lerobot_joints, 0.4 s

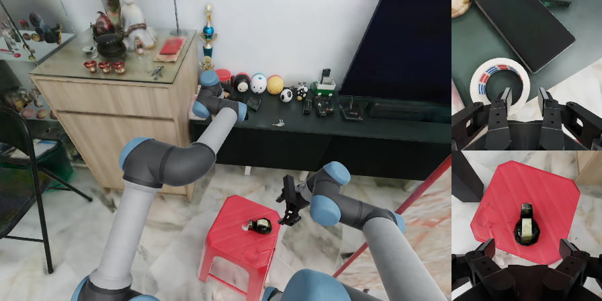R joints -199 -100 131 -112 -66 -111, 384 -140 169, 0 42 -91, 100 -1 0, 85. L joints -195 -36 45 -122 -96 14, 919 121 201, 36 -21 -91, -50 -87 0, 36. Camera -64 55 963, 68 3 -73, 8 -100 3
{"right_j1.pos": -199.3, "right_j2.pos": -100.4, "right_j3.pos": 131.2, "right_j4.pos": -112.1, "right_j5.pos": -66.4, "right_j6.pos": -111.0, "right_grip.pos": 100, "left_j1.pos": -194.6, "left_j2.pos": -36.2, "left_j3.pos": 44.7, "left_j4.pos": -122.5, "left_j5.pos": -96.4, "left_j6.pos": 14.1, "left_grip.pos": 42}

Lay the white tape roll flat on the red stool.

{"right_j1.pos": -199.3, "right_j2.pos": -100.4, "right_j3.pos": 131.2, "right_j4.pos": -112.1, "right_j5.pos": -66.4, "right_j6.pos": -111.0, "right_grip.pos": 100, "left_j1.pos": -194.8, "left_j2.pos": -33.2, "left_j3.pos": 42.7, "left_j4.pos": -123.4, "left_j5.pos": -96.3, "left_j6.pos": 13.9, "left_grip.pos": 35}
